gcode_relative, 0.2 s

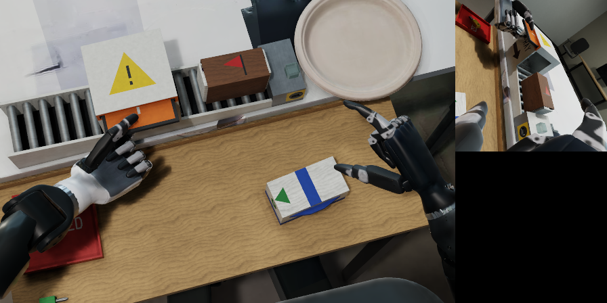R 428 -140 165, 44 87 -22, 66 -14 74, 90, tips -22 59 177, -19 165 182, -23 86 125, -40 84 125, -57 84 117. L 526 140 131, 73 -60 34, 26 -22 -94, 15, tips 21 101 168, 22 143 173, 26 105 118, 46 107 114, 62 108 107. Camera 123 74 1121, 31 -5 -95, -17 -99 0

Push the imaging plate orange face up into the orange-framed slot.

T2 G91 G1 X-11.7 Y2.7 Z1.5 A-0.2 B-0.9 C0.2 S28.1
T2 M100 (thumb) 0.0 -2.2 0.6
T2 M100 (index) 0.0 2.7 0.6
